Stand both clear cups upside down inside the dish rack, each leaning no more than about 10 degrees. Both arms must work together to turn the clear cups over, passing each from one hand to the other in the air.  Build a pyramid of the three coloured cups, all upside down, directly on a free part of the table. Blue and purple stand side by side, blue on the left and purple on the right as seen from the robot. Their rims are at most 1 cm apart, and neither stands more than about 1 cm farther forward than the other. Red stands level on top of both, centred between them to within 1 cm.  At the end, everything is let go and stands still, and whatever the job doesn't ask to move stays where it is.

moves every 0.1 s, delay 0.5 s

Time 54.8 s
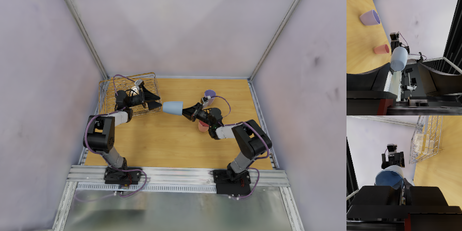C558 R507688374417497555504599511004 L479673377597496524501402480086

R499493501
R499494501
R499496500
R500497500
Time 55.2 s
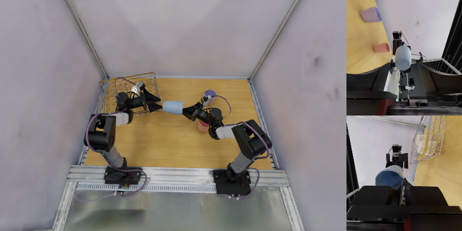C558 R507687374417495555503599513004 L479676376597496524500401484086

hold
hold
hold
L505500499
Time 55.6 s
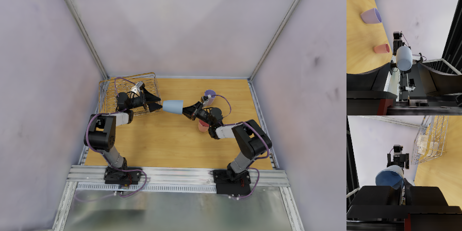C558 R506685374417493555502599515004 L479676377597496525500401484086

L511499498
L517499497
L521499497
R500502500 L519499497
R500502500 L515499497
R500502500 L510499498
R500502500 L505499498
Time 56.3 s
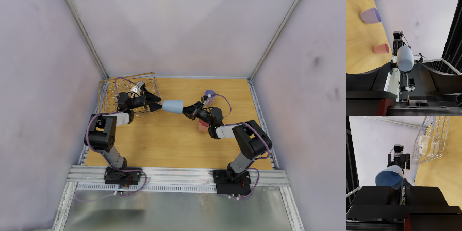C558 R506684374417492555501599516004 L481676376597495524499401484086

R500502500 L502498498
L500498497
L500498496501499501460
L500498496501499501460
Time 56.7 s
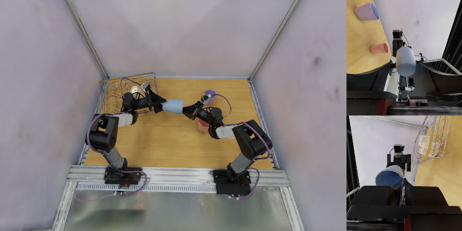C558 R506684374417492555501599516004 L487676375597496523499401485086

L500497496501500501460
R499497499 L501499495501501501460
R500497500 L501499496501501501460
R500498500 L501500496501501501460
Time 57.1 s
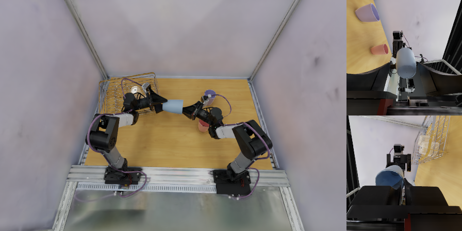C558 R506685374417493555502599516004 L488676375597496525499401485081

R500498500500500501530 L501500497
R500499500500500501530 L501501498
R500500501500500501527 L501501498
hold
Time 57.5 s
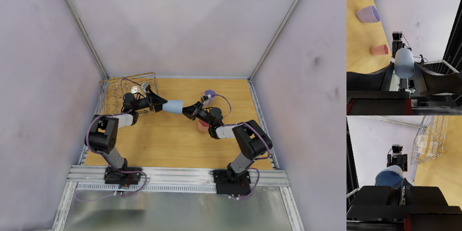C558 R506685374417494555502599515004 L488676375596496526500401484061

R500503501 L498498501
R500504501 L498498501
R500505501 L498498501
R506505500 L494498502
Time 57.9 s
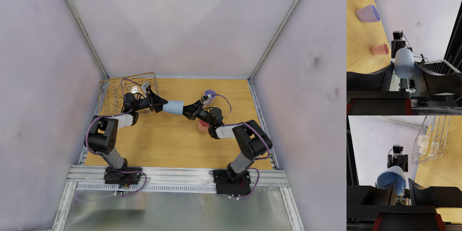C558 R506684374417492555502599516032 L488676374597497526501401484061

R512505499 L490498502
R524505497 L484498503
R535505495 L479497504
R538506493499499495500 L482497503501500504490
R535505491500497491500 L487498500502500509490
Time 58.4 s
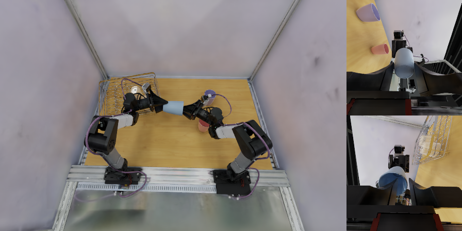C558 R506684374417491555501599517033 L488676374597497525501401484061

R525506495500495483500 L494499497503501517490
R519514500499494476500 L496498498504501523490
R515519511498493470500 L497502500505501527490
R515523517498494468500 L497514497502501530490
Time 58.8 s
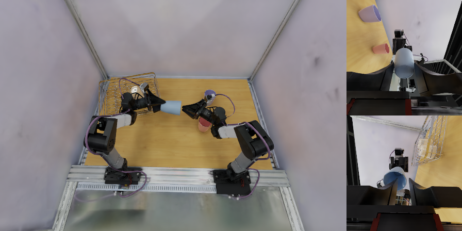C558 R513684376418492557501599516033 L484676375597497526502401484061

R520529522496494466500 L496529494499500532490
R524534524495494466500 L497536490498499534490
R527536526494494467500 L496536487499500532490
R528541527493495469500 L495532488500500531490
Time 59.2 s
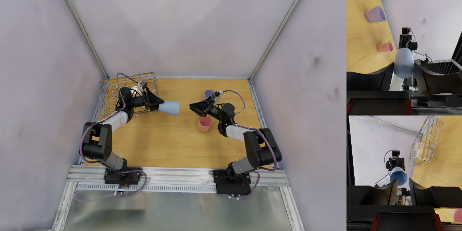C558 R522680378418498557512597521033 L482673374596509525514403478061

R525543518491495474500 L494524491501500525490
R526539518492495475500 L494522493503500524490
R527533521493496476500 L494523493503500523490
R527528522495496477500 L495521494504501522490
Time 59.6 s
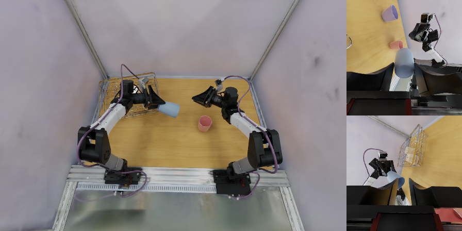C558 R527677389420518557538588527033 L482677374590534526540412476061

R528527523495496476500 L495521495505501523490
R530529523494496474500 L495521496506500525490
R524527515494496478500 L496515499505500520490
R525528513494497476500 L496516499505500522490
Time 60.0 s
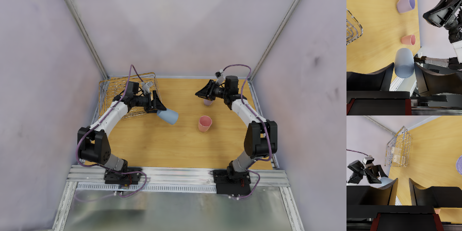C558 R533682400425537555558577527033 L482686370580555525560424475061

R525529509493497474500 L495516500506499524490
R525529513495497471500 L497518500507499528490
R523533512495496469500 L498520499506500530490
R520542502494496470500 L497520502505499530490
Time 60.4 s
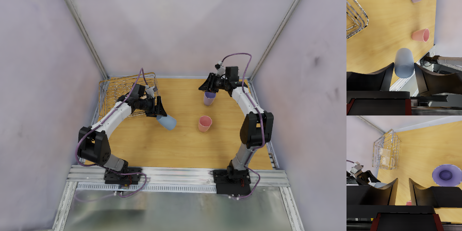C558 R540683412434550556572562529033 L481694366567570525574439472061

R513545496493495472500 L495519505504498527490
R510543492493496476500 L494517505504497524490
R508532493494496482500 L493511506503497518490
R508526494496497485500 L494507506503497515490
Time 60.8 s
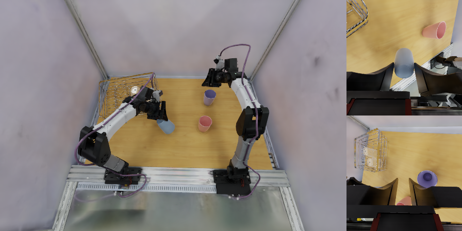C558 R546685421447563557585544530033 L482699363551581528585458468061

R507522494497497486500 L496505507503497513490
R505523494497497486500 L498506506503497513490
R502525493496497486500 L500507504502498513490
R502525492495497488500 L500506504502498512490
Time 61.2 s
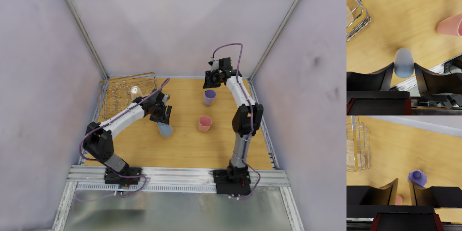C558 R549694422462575555592523532033 L483705362531590530591480465061

R503527492495497488500 L499505505502497510490
R504529492495497488500 L498505505502496508490
R504527492494498490500 L498503505501496506490
R503526491494498493500 L498502505501496504490
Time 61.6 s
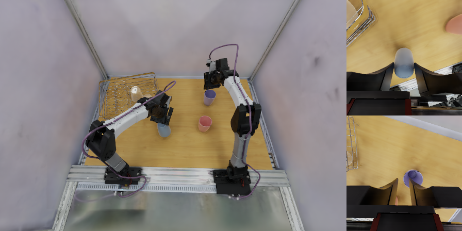C558 R551696423471578556594511532033 L482707362521592532593491464061

R502524492494498495500 L499501505500497503490
R503522491494498497500 L499500505500497503490
R502521491494498497500 L500500504500497503490
R501521491493498497500 L500500505500497503490
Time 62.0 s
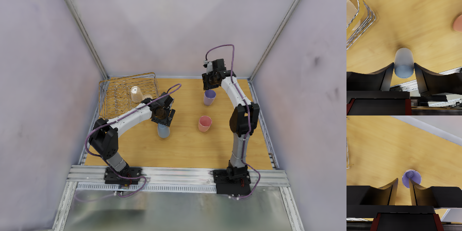C558 R550698423478579557594502533033 L483709362515593534593498463061

R501518492494498498500 L500500504501498502490
R500513494495498499500 L499500502
R500508494496499499500
R499503495
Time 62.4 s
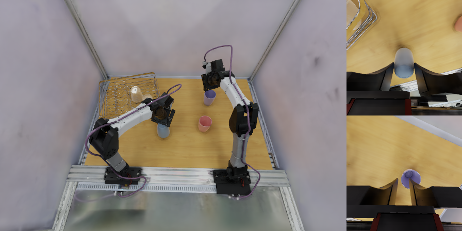C558 R551699423481580557594499533033 L482709362513593534593500464061

R499501496
R499500498
hold
hold
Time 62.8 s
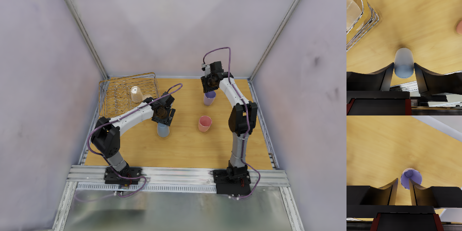C558 R551703422481582554594499534033 L482709363511593535594502466061

hold
hold
R498506501 L501503501
R497513500 L501506502
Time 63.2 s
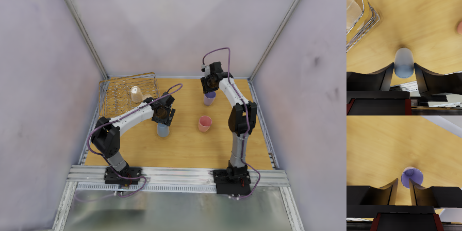C558 R551704421482584552594499535033 L482709363511593535594502466061

R495522500 L501510503499500500490
R493525502 L501514504
R494519506504500501500 L501517504
R495514509505501502500 L501518504
R497507510506501502500 L500517502
R498503510505501501500 L499515501
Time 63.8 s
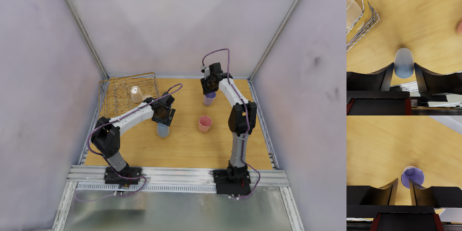C558 R551707420482585550594499535033 L482709363511593535594502466061

R498499509505501501500 L499513501
R499497509504501501500 L499512501
R499498507504501501467 L499511501499499500514
R499498506503501501467 L498511500499499501513
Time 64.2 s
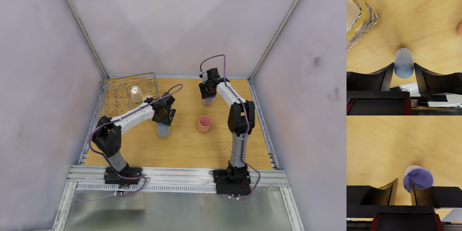C558 R550715418482586548593500536033 L483711364511593535594502466061

R499498506503501501477 L499510499499500501512
R499499504 L499506499
R499499504 L499503500
R499499503502501501495
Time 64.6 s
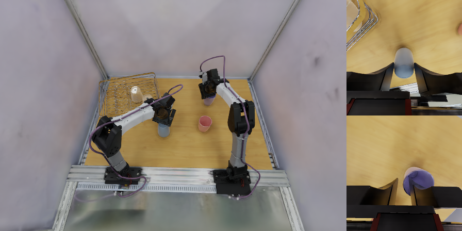C558 R550716419481585550593499536028 L483712364511593535594502466061

R500499502
R500493500 L500493500
R500487499 L499487499
R501473499499501503495 L499473499
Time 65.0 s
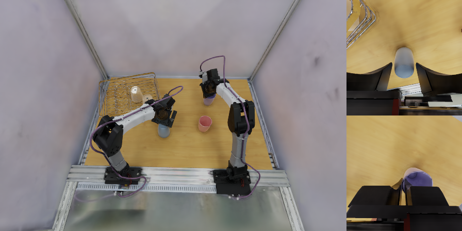C558 R550716420481584551593499536005 L483714364510593534594502466073

R501460499499502505495 L500459500
R503449500500503512495 L501446501
R504446501500504519495 L499443499
R507456496499504525495 L495453494497499497500
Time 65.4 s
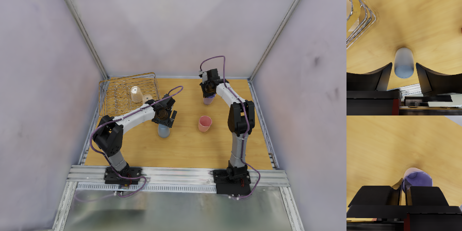C558 R549716421481583552593499536005 L483714364510593535594502466073

R507458493499505529495 L493463492495498494500
R500457488501505531495 L493477490492497487500
R491454483503504532495 L495481492491496480500
R481450480505503533495 L498480494491495474500
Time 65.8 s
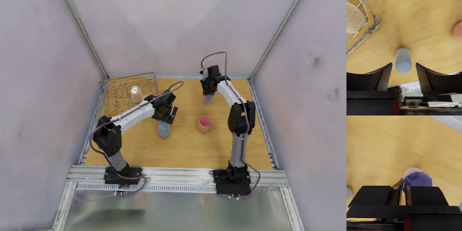C558 R548709422478582552594503535005 L484705366512593536594501466073

R477447481507504534495 L501481494491495470500
R474445478507504534495 L505482497492496468500
R472443475507504534495 L507482499493497467500
R478449484508503525495 L509482499496499474500
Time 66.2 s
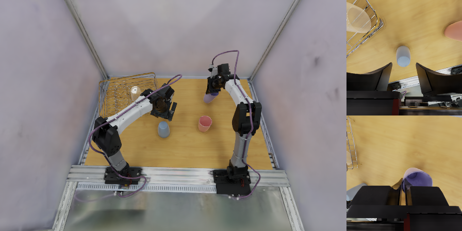C558 R552705420463578550593527526005 L483698366515593533595496468073

R477448484508503524495 L509479501497499475500
R475449482509503524495 L509477502497499475500
R475455479507502522495 L506478502497499476500
R472453474507502523495 L502477504497498475505
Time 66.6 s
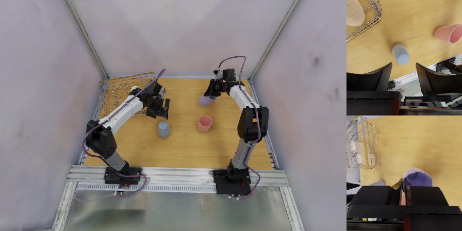C558 R547700411446566552583552519005 L480697366533591525594472478073

R469448475508501524495 L502475504497499474505
R472452476508501522495 L503475503498500475500
R472452475507502523495 L501473504498499474500
R472451475508502524495 L501473505497499473500
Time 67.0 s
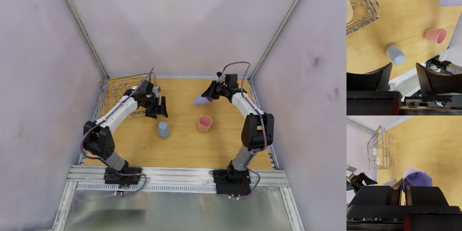C558 R542694405438553557572568515005 L479696367549584522587453485073

R475455476507502522495 L501474504498500475500
R475454475507503523495 L500473505497500474500
R475452475508505525495 L500474505497500473500
R479457479508505522495 L500477504497500476500
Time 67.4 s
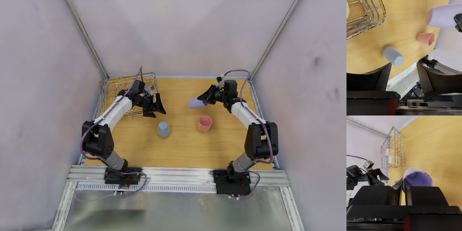C558 R534688396431541560558580512005 L477695370562576521578438492077

R479457478507506524495 L501477504495500474505
R480455481508507527495 L504475505495500472505
R487461486508507522495 L505478503496501476500
R486461488508506520495 L507475502496500476500
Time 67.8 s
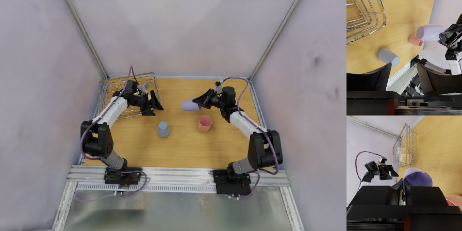C558 R526682387425527561542590511005 L475691373575563521565424499077

R488459493508507518495 L509471501497500476500
R488461493509507516495 L510470500497500477500
R487465492508505512496 L509468500498501478500
R491468497508505509496 L508465500501501480500
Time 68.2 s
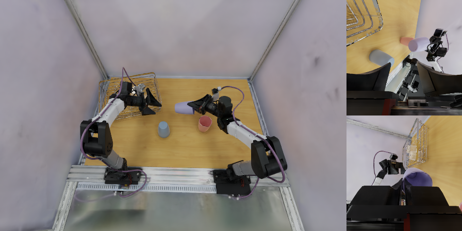C558 R518679378424513563524597509005 L474689375585549522549413506081

R494469500507505507496 L507467499502502483500
R495471500507504505496 L506470497502502485500
R495473500507504504496 L506471496502503487500
R497473500507503504496 L505475494503503489500
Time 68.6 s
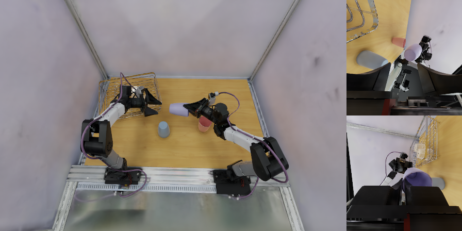C558 R512676374425503566512599509005 L476688376591535523532407515082

R497472500507503504496 L505478494502503490505
R496472500507503504496 L505479493502503490505
R496471500507502504496 L505482493502503491500
R498472501507502504496 L505484493503504494500
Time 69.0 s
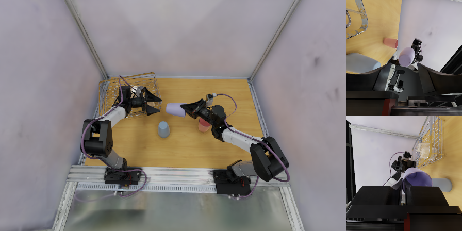C558 R508674373426500567509599509005 L478684378594523526518404519082

R501471503507502504496 L504487493503505496500
R502471503507502504496 L504490493503505497500
R501471503507502504496 L504492493502505498500
R501471503507502504496 L504493493502504498500
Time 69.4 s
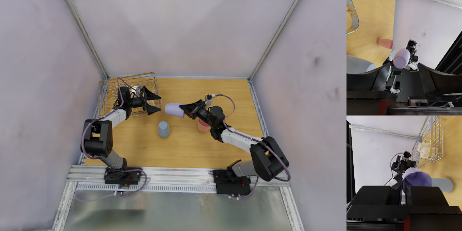C558 R507674372426500568509599509005 L478680379595515528510403520086

R501473502507502504496 L503496494501504499500
R501479501505501503496 L502497496
R500489500503500501496 L500499498
R499497500
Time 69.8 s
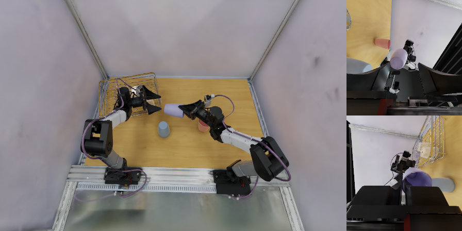C558 R506674372427500568509599509005 L478678379595512528506402519086

hold
R499503500
R499503500
R499503500
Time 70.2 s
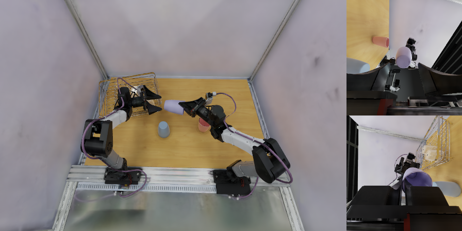C558 R507667372428494569506599515005 L479677377596510525506402518086

R500503500
R500503500
R499503500
R499503500
R500503500
R500503500
R499503500
R500503500
R500503501
R500502501
R500502501
R500502501
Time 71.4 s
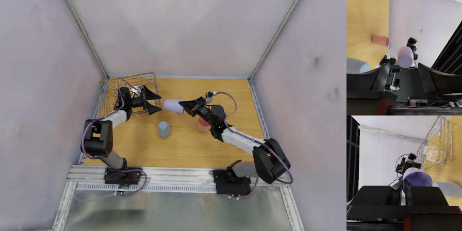C558 R506666372428493569505599515005 L479677377597510524506402518086

R500502501 L507498500
L514497498
L522497496
L527496495
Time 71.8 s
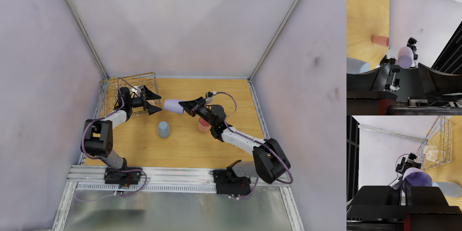C558 R506666372427493568505599516005 L479677377597510524506402519086

L524495497
L520495499
L513494502501497499500
L509494502502497499500
L505494503502497499500
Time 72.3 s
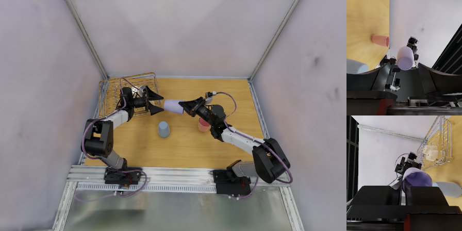C558 R506667372427494568506599515005 L483677376597511523507402518086

L503494502502498498500
L502493501502499498460
L502493501502499498460
L502494500501499498460
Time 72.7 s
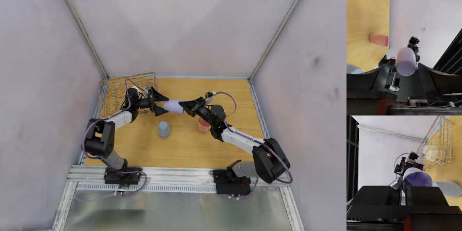C558 R506667372427494568506599515005 L489678374597512522508402519086

R500498500 L501495500501499499460
R500498500 L501495500502499499460
R500498500 L501495500502500499460
R501498500500501501530 L501496499
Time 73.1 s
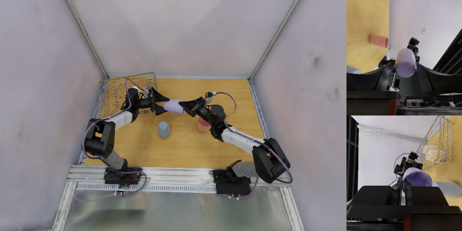C558 R506667372427494568506599515005 L490678375596512524507402519069

R501498500500501501530 L501496499
R501499500500501501526 L501497499
hold
hold
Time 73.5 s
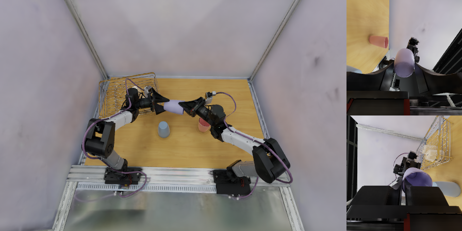C558 R506667372427494568507599515005 L490677375596512524507402519062

L499501499
L499501499
R506501498 L494501501
R512501496 L489501502
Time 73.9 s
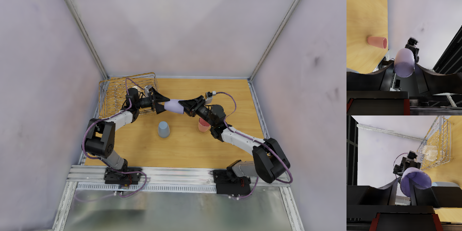C558 R506667372427494568506599516034 L490676375596510524506402517062

R524501493 L484502502
R534503490 L479502503
R536507489 L482500501500501505490
R531512488497496498500 L488499498501502510490
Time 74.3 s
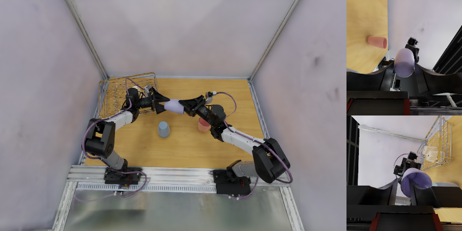C558 R506667373428493569506599516034 L490676375596510524506402517062

R520519489494494493500 L494495495503502518490
R513525491492494489500 L497492494505502524490
R509528492491493481500 L499498492504501528490
R508529493491492475500 L501509489502500531490
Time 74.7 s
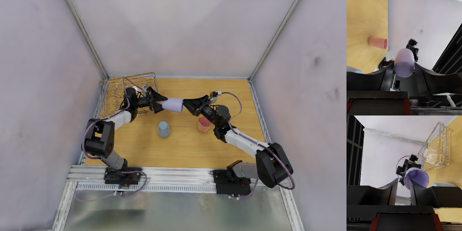C558 R514663372430489571504598519034 L487676377596510526506402517062

R511527496492492470500 L505520484499500533490
R513527496493491468500 L507524481498499534490
R517535494491491467500 L508523480499499534490
R519541492490491466500 L508522480501499534490
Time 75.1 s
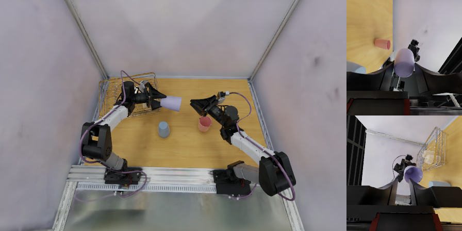C558 R521664371429492570507598518034 L485671378594521528519402511062

R523546492489491466500 L509523479502498534490
R524550492488491466500 L509524480502498534490
R528552492488491466500 L508524483503497535490
R531552490488491467500 L507523486503496535490
